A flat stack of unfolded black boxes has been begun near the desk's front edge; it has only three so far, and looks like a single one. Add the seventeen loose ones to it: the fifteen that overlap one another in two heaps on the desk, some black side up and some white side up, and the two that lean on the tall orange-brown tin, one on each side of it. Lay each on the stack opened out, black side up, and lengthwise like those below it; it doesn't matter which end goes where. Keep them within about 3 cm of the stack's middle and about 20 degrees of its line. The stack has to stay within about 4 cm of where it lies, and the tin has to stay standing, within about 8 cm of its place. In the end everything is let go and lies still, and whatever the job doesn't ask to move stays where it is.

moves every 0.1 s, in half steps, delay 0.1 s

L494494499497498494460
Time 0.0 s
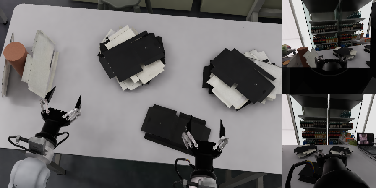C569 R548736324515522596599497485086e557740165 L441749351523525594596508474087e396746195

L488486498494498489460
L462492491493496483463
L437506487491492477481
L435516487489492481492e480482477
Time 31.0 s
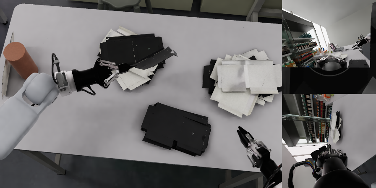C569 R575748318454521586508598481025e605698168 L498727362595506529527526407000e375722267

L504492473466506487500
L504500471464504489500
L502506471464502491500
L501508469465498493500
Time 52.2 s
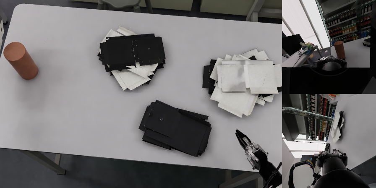C569 R575749317454522586520597486025e611686174 L376741357493538592595531495001e353706201

R505494505 L512440502507512507500
R498498502 L516436500508520511500
L512428500508520513500
L524432498511524517500
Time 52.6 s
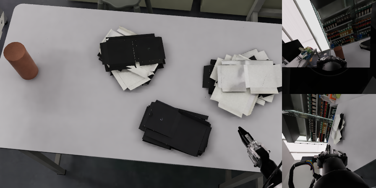C569 R576748317455521587520597486025e611687174 L379729357501533594592537486001e352702199

L536438497513528518500
L545462493515530520500
L553482492517530520500
L561506491515528518500
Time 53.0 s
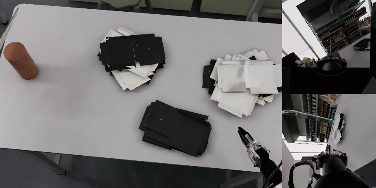C569 R576748318455521587520597486025e611687174 L387720356515525596583549474001e351698198

L569516490513528516500
L549514493508518511500
L547514493507518509500
L561512491512522512500
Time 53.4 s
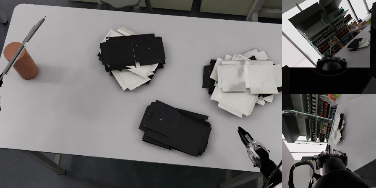C569 R575748318455521587520597486025e611687174 L400722354530518594571561465001e349695200

L555512492510518511500
L558512493510518511500
L568510492512522512500
L560512493510520511500e494500529
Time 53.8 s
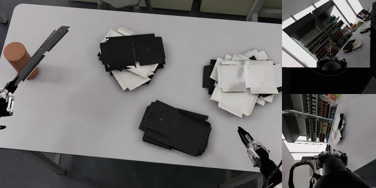C569 R575748318455521587520597486025e611687174 L413724352543513590560570461001e347693205

L560512493512520510500e495500531
L566510492514522512500
L561510491512520510500
L562512493512520510500
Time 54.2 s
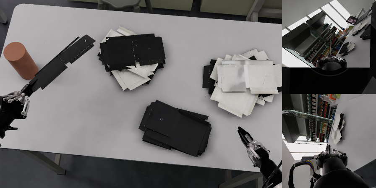C569 R575748318455521587520597486025e611687174 L424726350553509584550577460001e346692212

L568514492512522512500
L562512493510520511500
L562510493512520510500
L568510492514522512500
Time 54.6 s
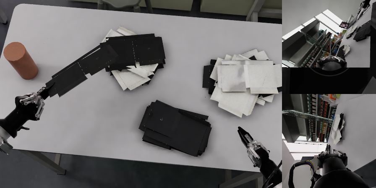C569 R575748318455521587520597486025e611687174 L439729348565507575536584460001e345692222

L562508493512520510500
L564508494512518510500
L568508494514520510500
L564504492511520508500
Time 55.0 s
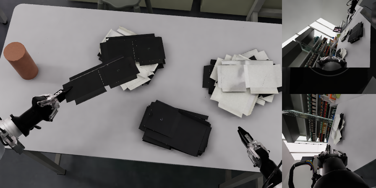C569 R575748318455521587520597486025e611687174 L450731346574508567524590463001e347699226

L562506495512520510500
L568508494514522512500
L562506495511518508500
L560506495511518508500
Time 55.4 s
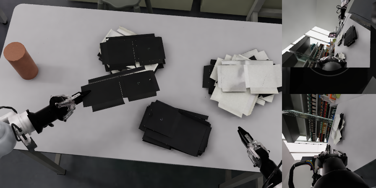C569 R575748318455521587520597486025e611687174 L464733344583509556511594469001e352709231

L568510492514522510500
L562508495512520510500
L560508495514520510500
L566508494516524512500
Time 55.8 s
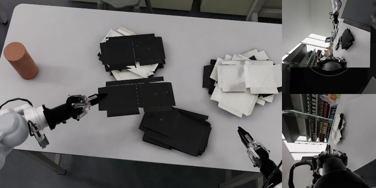C569 R575748318455521587520597486025e611687174 L478736341590511542498597478001e359718239

L550508497511518508500e521512545
L542506500513520508500e518500552
L544514495516524512500
L533506501511516508500
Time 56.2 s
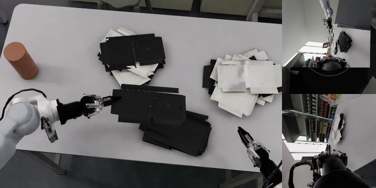C569 R575748318455521587520597486025e611687174 L487739340594514530489599487001e363721247

L526508500511518508500
L524514496516522510500e512484553
L523508503513518506500e506474552
L509514503507510505500
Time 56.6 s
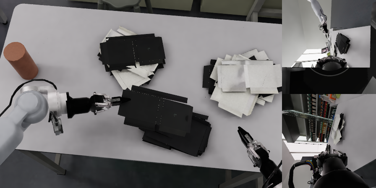C569 R575748318455521587520597486025e611687174 L493740339597517518482598499001e367721256

L503518504505506503500
L504518499
L504514499502504500500e493474523
L502514500502506500500e490464528
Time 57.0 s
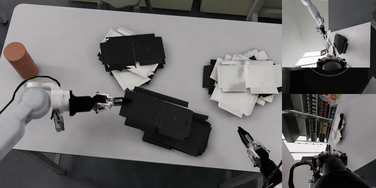C569 R575748318455521587520597486025e611687174 L495743338597518514482598503001e368719260

L498520502505506503500
L500514502
L502506502e496484511
Le494484511
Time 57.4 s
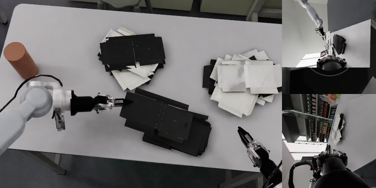C569 R575748318455521587520597486025e611687174 L495746338597519512480598505001e367716263

L496500501
L496498503
L496498503
hold
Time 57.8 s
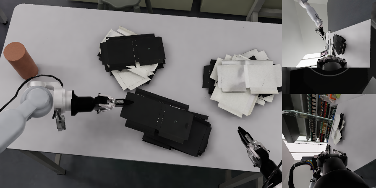C569 R575748318455521587520597486025e611687174 L495746339597519512480598505001e368715265

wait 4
L527506494500500498500
L557514487499500494500
L554516482
L550524482497500496500e517502520
L555532488499498494500e522504525
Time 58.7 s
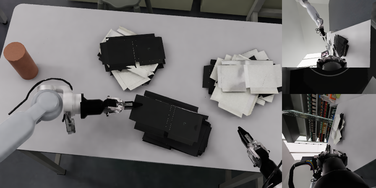C569 R575748318455521587520597486025e611687174 L503749338598516513484599505001e372718267

L558534479
L534552485
L514564498
L504570499
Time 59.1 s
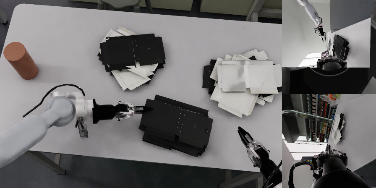C569 R575748318455521587520597486025e611687174 L511757335598513512486599505001e376720270

L502558498e514502514
L500532498498500498530e505490518
L502518498498500500530
L500504500500500500524
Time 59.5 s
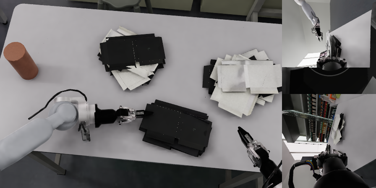C569 R575748318455521587520597486025e611687174 L511765335598513513487599504022e377720271

L498502500500500502507
L472502504e485476506
L447502508e472466504
L431496512500500502495
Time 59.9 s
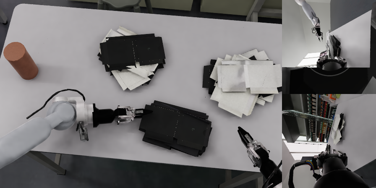C569 R575748318455521587520597486025e611687174 L507764336598513513487599504029e376718271

L433492512500500500495
L456486517500484502500
L477486520499468504500e459474470
L488484512496464503500e462480465
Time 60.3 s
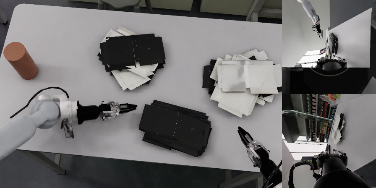C569 R575748318455521587520597486025e611687174 L495761342596514525485599502025e368713268

L486492512496466503500
L480494525496464503500
L477492534496462501500
L475490534494462501500
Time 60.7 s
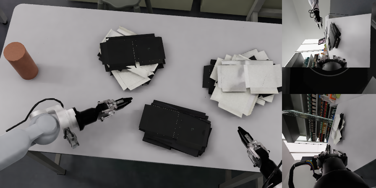C569 R575748318455521587520597486025e611687174 L491760347587517547483599496025e363710262

L475494534494462501500
L475490536496462501500
L475492534496462501500
L479490534496462499500
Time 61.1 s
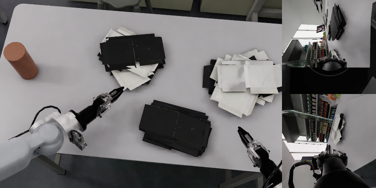C569 R575748318455521587520597486025e611687174 L484759357569520570484598488025e362712259

L481492535494462499500
L483492535494464499500
L484490531496468499500
L493494519498478498500e525538490
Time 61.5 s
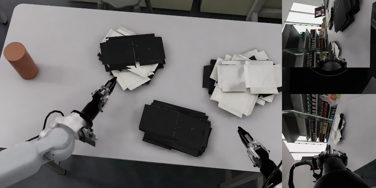C569 R575748318455521587520597486025e611687174 L478758365547522585488597481025e365717259

L494496515498478498500e530548487
L490496516495472497500
L496494511497476496500
L503500506500486498500
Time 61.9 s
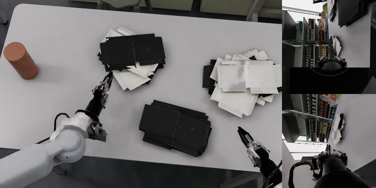C569 R575748318455521587520597486025e611687174 L475758369531524592492597478025e371724258

L500512502498490498500
L496518503498490498500
L496518503498490498500
L496520501496490499500
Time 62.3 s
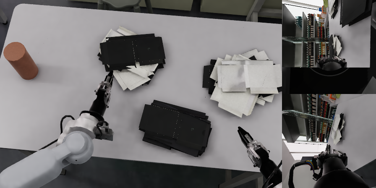C569 R575748318455521587520597486025e611687174 L475759370524524594495597477025e378734252

L498512500498494498500
L500506500
hold
hold
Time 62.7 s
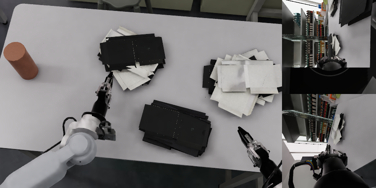C569 R575748318455521587520597486025e611687174 L475761370521525594496597476025e381738249

hold
L505506507
L508514515496498501500
L507518521
L507516521496498501500e540532484
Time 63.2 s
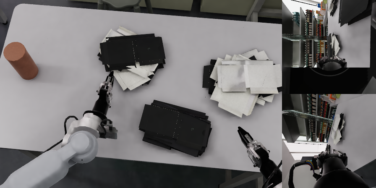C569 R575748318455521587520597486025e611687174 L476763372521526594496597474025e384739250

L508514529e550536480
L506510538
L502504542
L506500538e540520500
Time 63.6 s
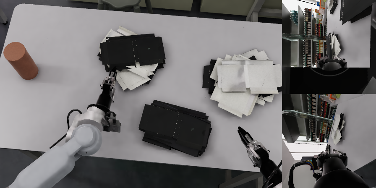C569 R575748318455521587520597486025e611687174 L478765379520527594496596473025e392744249

L505500519500500498475e531518491
L499504506498498498475
L496504501498500500484
hold
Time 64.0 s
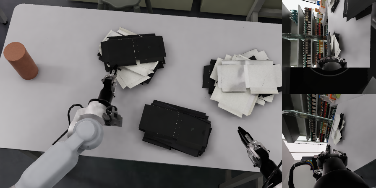C569 R575748318455521587520597486025e611687174 L479765382520527594496596473002e395746249

hold
hold
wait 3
L500476500
L500452500
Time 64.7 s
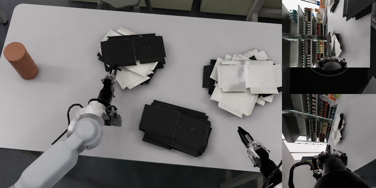C569 R575748318455521587520597486025e611687174 L478764381520529594496596471001e395745250

L502418502e512506496
L502402502e518510495
L512432470505510495500
L520468442505522495500
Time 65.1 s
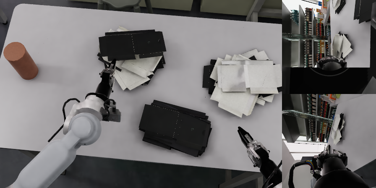C569 R575748318455521587520597486025e611687174 L479748380523526594496596474000e395746248

L515502437502520498500
L513496439504514497500e487510443
L520496432501514496500e493512438
L522500428501514496500
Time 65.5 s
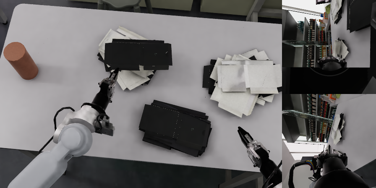C569 R575748318455521587520597486025e611687174 L482749369534525591494597475000e390745241

L522496428501514496500
L521500426502514498500
L521498426502514498500
L523500424502516498500
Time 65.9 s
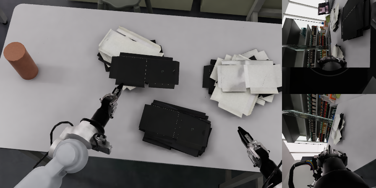C569 R575748318455521587520597486025e611687174 L486748353544523587493597477000e384744230

L525500423501516496500
L523502424502516498500
L524504428500514498500
L521502436500512498500
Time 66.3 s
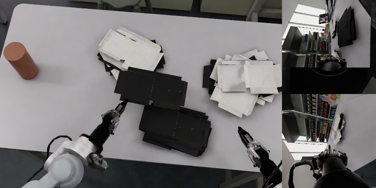C569 R575748318455521587520597486025e611687174 L490748341552522582493597479000e379741224

L518500445501512496500
L514500456502510498500
L511504464500508500500
L510502472500508498500
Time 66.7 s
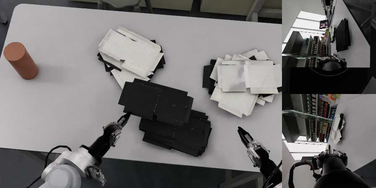C569 R575748318455521587520597486025e611687174 L493749331558521579493598480000e375738220

L509506478500508498500
L506508483500506498500
L504508485502506498500
L504510483500506500500
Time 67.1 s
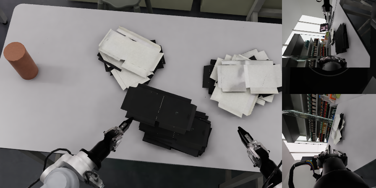C569 R575748318455521587520597486025e611687174 L494749327563519576493598480000e373736219

L504510485500506500500
L504506487500506498500
L503506491
L499506496
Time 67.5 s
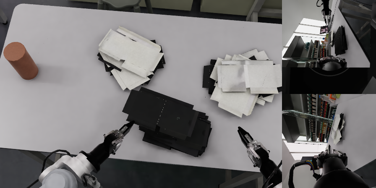C569 R575748318455521587520597486025e611687174 L495750324566519573493598481000e372735218

hold
hold
R490494512500496500500 L527506488500498502500
R479488523500492500500 L553512476
R483488521500494500500 L553508474
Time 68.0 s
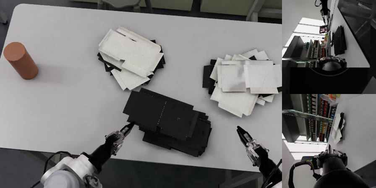C569 R573747320453521586520597487025e613686177 L499752322564520574492598481000e374737217

R474500530500494500500 L543516479500498498500
R460508544500492500500 L542528482
R452504558502490498500 L555536474
R473500538502494498500e497540523 L532522485
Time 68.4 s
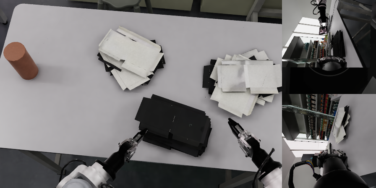C569 R566749327449522583521597487025e615687186 L508756319564519575493598481000e381742216

R472496541504496499500e485566508 L515522494
R465502550502494500500 L504528499500498500500
R452500560502494502500 L504540497
R476494542 L503526495
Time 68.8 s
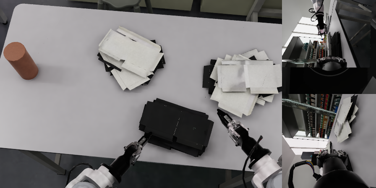C569 R559750336446521581521597489025e612700191 L509761318563519575493598481000e383744216

R471496539502496500500 L502512498500500500530
R465504548502494498500 L504502497500500500530
R452502558502492502500 L504502497500502500524
R473500538 L504502497500502500508
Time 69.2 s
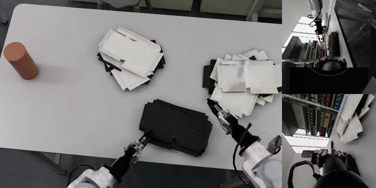C569 R551750344442521579521597490025e608711197 L509763318563520575492598481028e384744215

R476500540502496500500
R465506548502496498500 L500500498
R452504558500494500500 L498500498
R471500537
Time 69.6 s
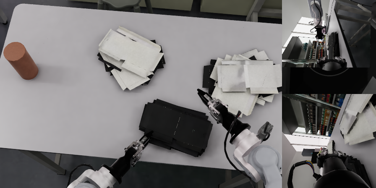C569 R545751351440520577522597492025e604719204 L509763318564520575492598481029e383744215

R475500538502496500500 L483500492
R465508548502494498500 L468500487
R452508558500494500500e476522568 L459500484
R473502538e493502546 L474498490
